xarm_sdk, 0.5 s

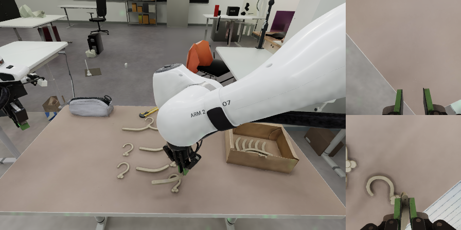R 271 -47 87, -12 -17 -98, -60 -77 21, 9. L 374 506 182, 0 0 -100, -51 -86 0, 29. Camera -75 4 577, 80 -2 -60, 0 -100 3
right.set_servo_cartesian([271.1, -47.4, 87.3, 168.0, -0.3, -37.9])
right.set_gripper_position(90)
left.set_servo_cartesian([374.3, 505.6, 182.4, -179.9, 0.2, -30.4])
left.set_gripper_position(302)

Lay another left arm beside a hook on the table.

right.set_servo_cartesian([230.2, 9.8, 62.4, 168.0, -0.1, -54.0])
right.set_gripper_position(0)
left.set_servo_cartesian([374.4, 505.7, 182.4, -179.9, 0.2, -30.5])
left.set_gripper_position(299)
